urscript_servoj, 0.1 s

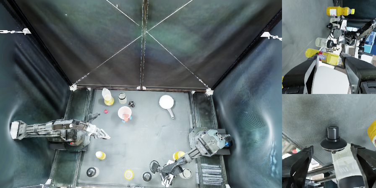R joints 34 17 18 13 71 50, -227 -229 47, -2 -36 -93, 93 -35 11, 67. L joints 12 -56 65 -47 29 -35, -34 203 227, -21 -87 -45, -10 -44 89, 41. Camera -221 8 1250, 44 -1 -90, 3 -100 2
servoj([0.5877, 0.3010, 0.3204, 0.2342, 1.2343, 0.8751]) # right
rq_move(0) # right
servoj([0.2044, -0.9750, 1.1281, -0.8248, 0.5065, -0.6122]) # left
rq_move(101) # left

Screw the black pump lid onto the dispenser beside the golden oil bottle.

servoj([0.5930, 0.3108, 0.3485, 0.2380, 1.2083, 0.8664]) # right
rq_move(2) # right
rq_move(103) # left
